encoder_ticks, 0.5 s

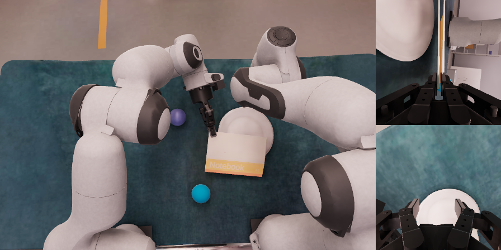R joints 0 0 5 -143 0 144 -10, 467 -206 144, 1 0 -100, -50 -86 0, 58. L joints -11 48 -13 -95 -28 82 17, 354 -57 80, -91 -23 -35, -34 -10 94, 6. Camera 29 45 1151, 31 -2 -95, -6 -100 0
2049,2050,2106,418,2047,3683,1940,58,1922,2593,1903,967,1732,2985,2245,6

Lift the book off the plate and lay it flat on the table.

2049,2050,2106,418,2047,3683,1940,58,1949,2621,1886,1034,1706,2859,2217,0
